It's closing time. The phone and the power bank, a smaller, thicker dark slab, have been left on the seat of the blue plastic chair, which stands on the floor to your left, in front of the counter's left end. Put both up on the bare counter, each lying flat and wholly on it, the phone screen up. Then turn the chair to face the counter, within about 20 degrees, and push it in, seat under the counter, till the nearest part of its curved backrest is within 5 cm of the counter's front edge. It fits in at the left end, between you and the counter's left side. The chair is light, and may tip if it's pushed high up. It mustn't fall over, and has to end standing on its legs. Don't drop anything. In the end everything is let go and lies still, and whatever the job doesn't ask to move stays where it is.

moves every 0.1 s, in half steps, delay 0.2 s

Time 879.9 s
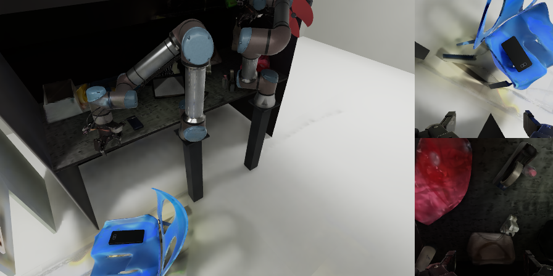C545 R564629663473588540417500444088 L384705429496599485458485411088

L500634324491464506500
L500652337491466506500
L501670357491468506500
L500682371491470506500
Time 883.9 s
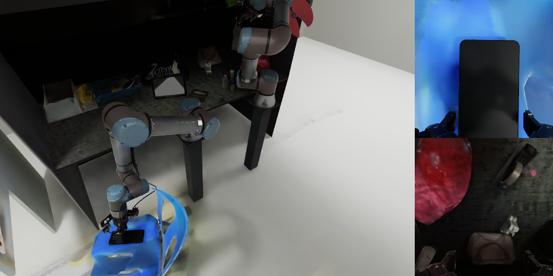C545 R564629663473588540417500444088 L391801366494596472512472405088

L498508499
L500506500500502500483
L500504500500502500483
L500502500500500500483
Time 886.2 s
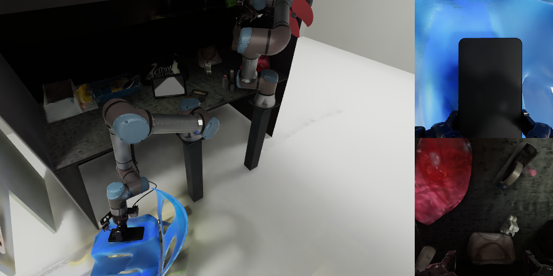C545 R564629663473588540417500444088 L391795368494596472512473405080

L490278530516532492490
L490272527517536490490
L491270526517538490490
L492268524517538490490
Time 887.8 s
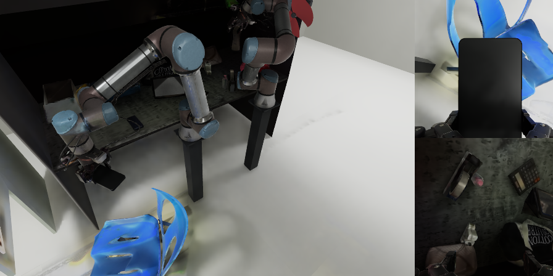C545 R541635640452585523422471445088 L390693391507600504452507412080

R345544329461494546500 L564398703540546442490
R345542329461494546500 L565412709539546444490
R346542328461494546500 L567420713539544444490
R347542326461494546500 L566428714539544444490
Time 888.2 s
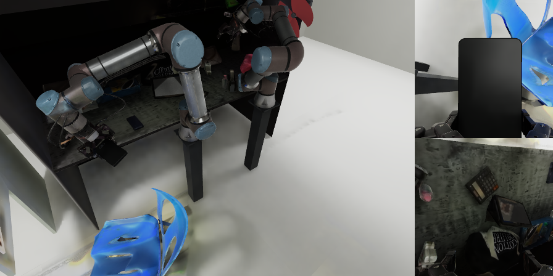C545 R522641620436576509431448449088 L396679414533593517441534427080

R347542326461494546500 L566432714537544446490
R347542323461492546500 L562438716537544446490
R351540327463492544500 L561444718537544446490
R385532359470494535500 L549460667529534457490
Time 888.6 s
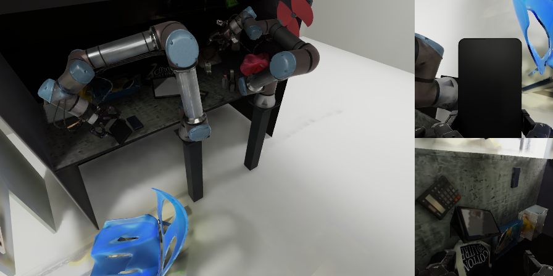C545 R503645601422563497444429458088 L403670439556579523440558446080

R388530361470494535500 L546466667528526458490
R414524387474496528500 L533476618518516471490
R408526386474496528500 L534476636519512467490
R427522407479496525500 L524484602515506476490
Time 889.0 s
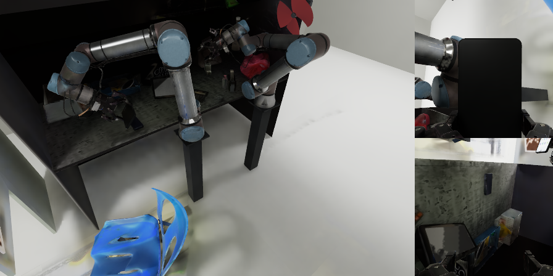C545 R488649584414549488457416466088 L409665462574563522446576464080

R414526395477496528500 L529484630518506469490
R433522416482496521500 L523490601512504477490
R414526397477496528500 L527488629517504470490
R397530380472496532500 L530490656520504465490
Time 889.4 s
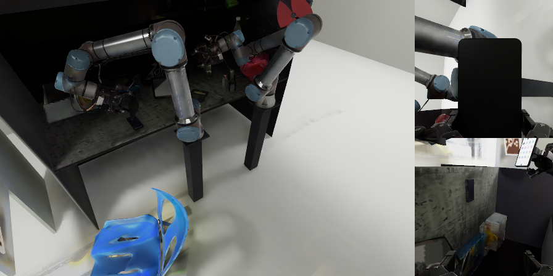C545 R478652572409538483467409474088 L412663476581553524454584471080

R377534360467494538500 L531492684523504458490
R360536346464494543500 L535494706526504454490
R352540337461494546500 L535496716528504451490
R347538346466494540500 L535496716527504453490
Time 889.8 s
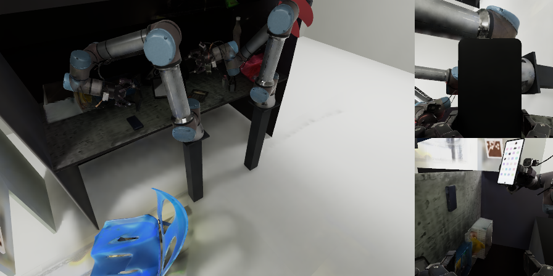C545 R465655559406525478479404483088 L415662494588539526465592479080

R343534358472496534500 L533498712527504453490
R351526389481496523500 L531498688523504458490
R359518414488498513500 L526500668520502463490
R385512441492498507500 L522500630514502471490
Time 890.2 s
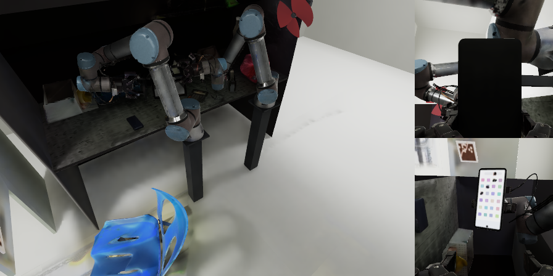C545 R447659542404505474495400496088 L419661520594518528484598491080

R409506458 L517500602512502477490
R439504475 L512500565506502485490
R463502486 L508498540504500491490
R480502493 L503498522
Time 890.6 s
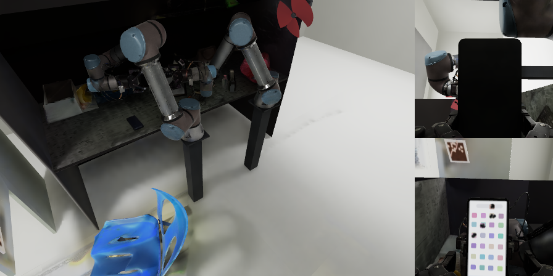C545 R432661533404500473500400500088 L422661537596503528497600498080

R491502496 L502498511
R494502498 L501498506
hold
hold
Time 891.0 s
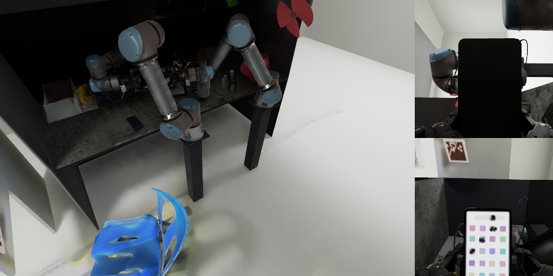C545 R429661532404500473500400500088 L422661540596500528500600500080

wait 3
R494500498
R485498497
R471498492
R461498489
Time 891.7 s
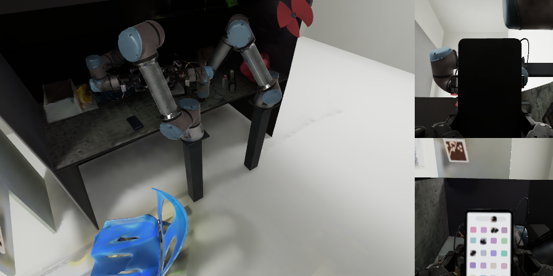C545 R428661532404500473500400500088 L422661541596500528501600500080

R457498488
R459500488
R461500489
R465500490
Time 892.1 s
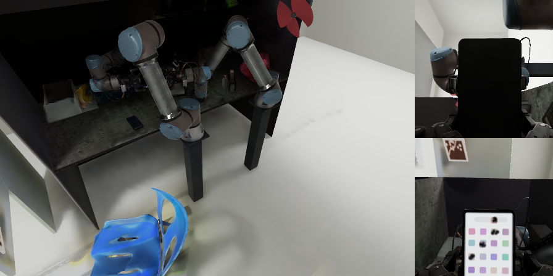C545 R424661531404500473500400500088 L422661541596500528501600500080

R470500490
R473500493
R482500494500500500482
R488500496500500500482
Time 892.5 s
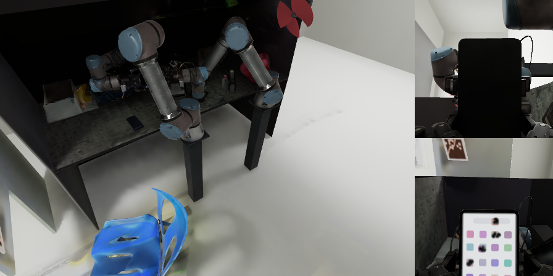C545 R420661530404500473500400500088 L422661541596500528500600500080

R494500498500500500482
hold
R498498499502500501491
R498498499502500501491
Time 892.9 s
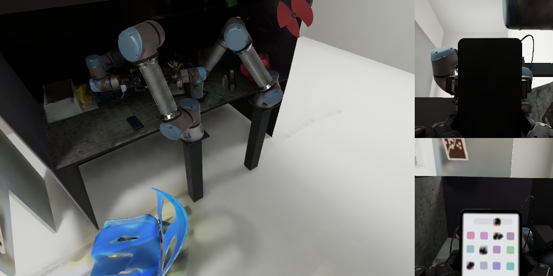C545 R418661529404500473500400500080 L422661540596500528500600500080

R500498500502500501491
R500498500
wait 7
L502500501500502500514
L502500501500502500508
L502500501500502500508
L502502501500500500508
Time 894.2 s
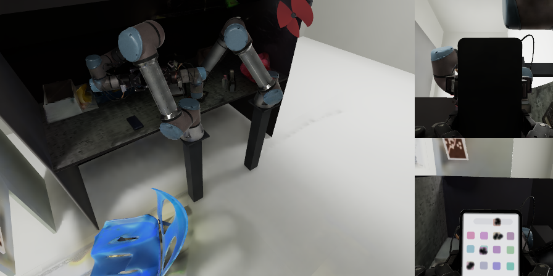C545 R418661529404500473500400500080 L422661540596500528500600500080

L500502500
hold
hold
hold
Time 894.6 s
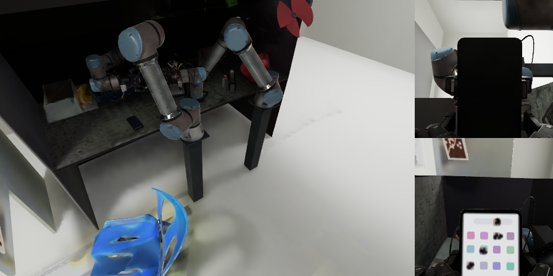C545 R418661529404500473500400500080 L422661540596500528500600500088

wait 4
L482500494
L463500490
L432502465498498499500
L405504443497496498500
L408512398487482491500
L419520359479468485500
R498508503501500491490 L439526326471456479500
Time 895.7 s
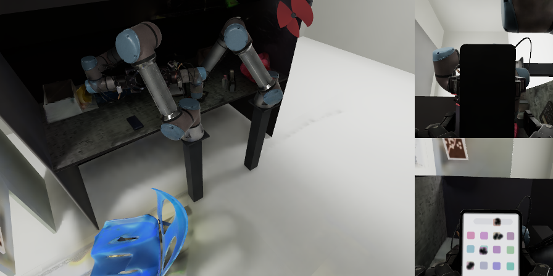C545 R418661529404500473500400500080 L416662537596499529501600499088

R496516505506500482490 L454532305468448476500
R493536510514498463490 L464534295464444474500
R492552514521494448490 L471538288464444474500
R491568519527492433490 L483540287463444473500
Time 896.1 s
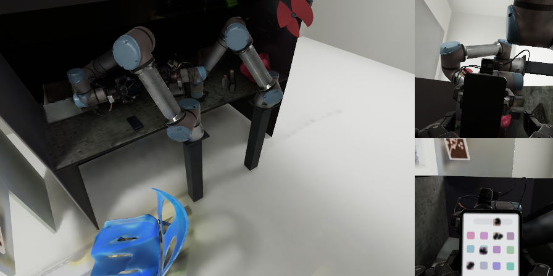C545 R418662529404503473497400499080 L407664518590497544509599489088

R492580521531490421490 L493540286463444473500
R493588522535490412490 L507542287462444474500
R495590524537490408490 L521544288463444476500
R496590526538488407490 L539546291462442474500
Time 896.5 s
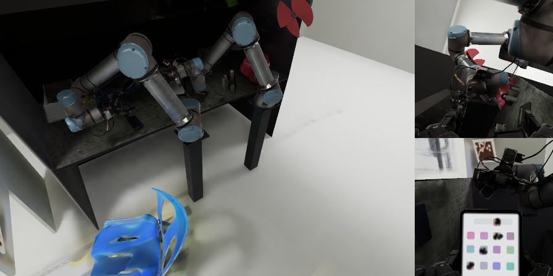C545 R416669531409530472472405488080 L404669493576496565524595478088

R497588528540488405490 L554548294462440474500
R499588524538488404490 L569550300461438472500
R501586526538488404490 L581552304460436470500
R502582524538488404490 L597552310458436469500
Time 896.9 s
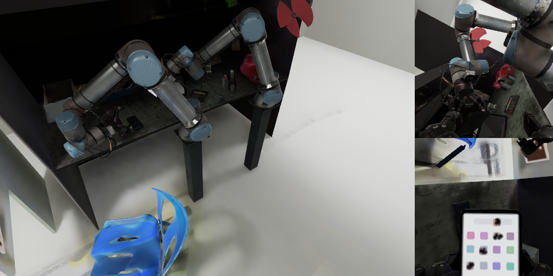C545 R415680534429566476439425473080 L408674468558500581540587471088

R503586522538488404490 L606552315458436469500
R505582521538488404490 L617554323460438470500
R506580519538488404490 L625554326461438472500
R503612520530490425490 L631554331460440473500
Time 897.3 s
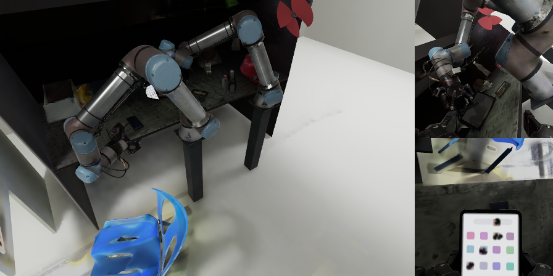C545 R414691537462591486417460461080 L418680445535510593558576470088

R500642520522492447490 L636554334462440474500
R498664516514496468490 L639552334462442474500
R497676510507498483490 L639552334463440473500
R498662506504498491490 L637550333461440472500
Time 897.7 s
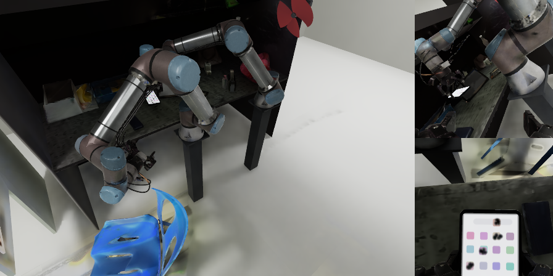C545 R414703540494600498411493454080 L433687424513523597573564475088

R500644503 L637550330460438470500
R503616502 L635548329458434469500
R503590500 L633548325455432467500
R503570500 L631544321461440472500
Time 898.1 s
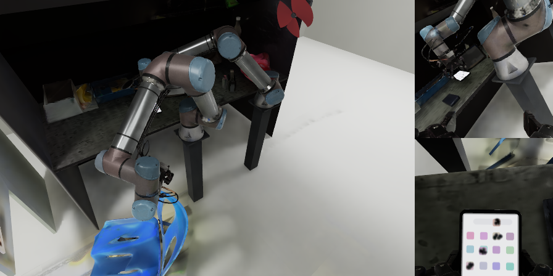C545 R413722541499600500411499454080 L449693404492538592584552486088

R503558500 L628540318468450476500
R503542500 L624534313474458481500
R503530500 L619530310478466486500
R503520500 L608524304479468487500
